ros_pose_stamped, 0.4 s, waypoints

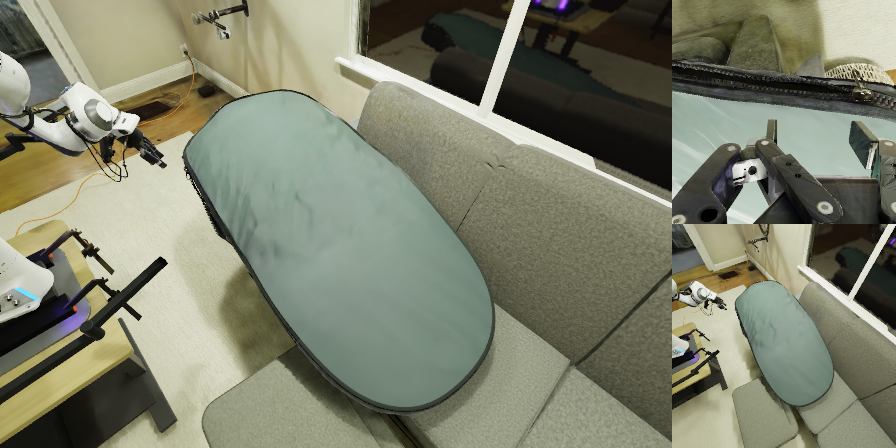R 537 153 403, 39 -15 -91, 24 97 -6, 62. Camera 340 -1025 1233, 43 48 -76, 74 -67 0
pose: {position: {x: 0.5366, y: 0.1534, z: 0.4026}, orientation: {x: 0.113, y: 0.970, z: -0.053, w: 0.208}}
gripper: {position: 0.0616}

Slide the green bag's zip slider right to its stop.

pose: {position: {x: 0.5556, y: 0.1579, z: 0.3873}, orientation: {x: 0.131, y: 0.962, z: -0.063, w: 0.229}}
gripper: {position: 0.0551}
